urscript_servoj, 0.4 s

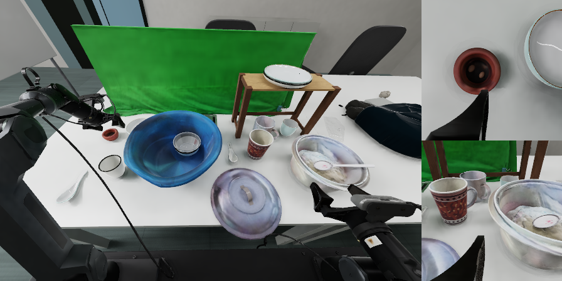R joints -2 0 2 -7 18 5, 178 -315 152, 96 -7 -27, -6 -100 2, 100. L joints 25 121 -99 -21 53 32, 481 461 104, 43 -10 -90, 5 -99 13, 95. Camera 6 43 527, 68 -3 -73, -1 -100 3
servoj([-0.0381, 0.0048, 0.0330, -0.1184, 0.3168, 0.0874]) # right
rq_move(0) # right
servoj([0.4406, 2.1102, -1.7297, -0.3711, 0.9244, 0.5583]) # left
rq_move(11) # left

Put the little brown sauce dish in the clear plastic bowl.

servoj([0.4853, 2.2244, -1.8415, -0.3872, 0.8770, 0.7280]) # left
